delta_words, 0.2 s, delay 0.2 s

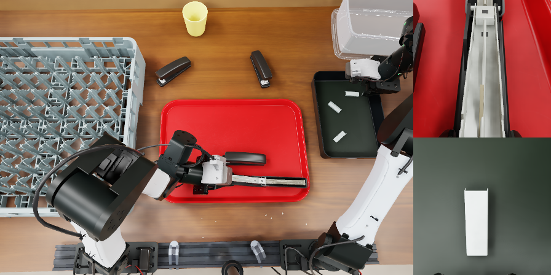R 464 741 387, -8 100 -1, 12 2 99, 33. L 59 769 128, 88 47 -7, -8 0 -100, 29. Camera 785, 0 95 31, 100 0 0

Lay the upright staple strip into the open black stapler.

R right 2 down 2 away 1 tipaway 0 close 1 L left 2 down 1 near 3 cw 1 close 29
